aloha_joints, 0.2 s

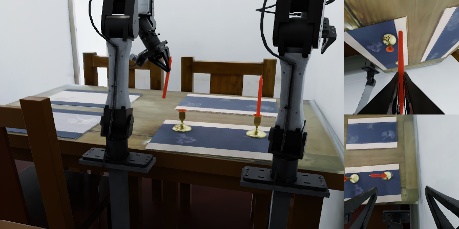R joints -14 77 99 -83 -7 -11, 278 -276 310, 50 0 -87, 0 -100 -1, 98. L joints 6 101 102 -88 31 -78, 332 176 220, 10 -50 -86, 99 -8 15, 11. Camera -792 -149 409, 92 25 -30, 26 -96 1
[0.098, 1.760, 1.780, -1.537, 0.537, -1.370, 0.11, -0.239, 1.337, 1.723, -1.447, -0.122, -0.200, 1.00]

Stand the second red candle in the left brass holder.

[0.014, 1.608, 1.578, -1.418, 0.713, -1.727, 0.00, -0.239, 1.337, 1.723, -1.447, -0.122, -0.200, 1.00]
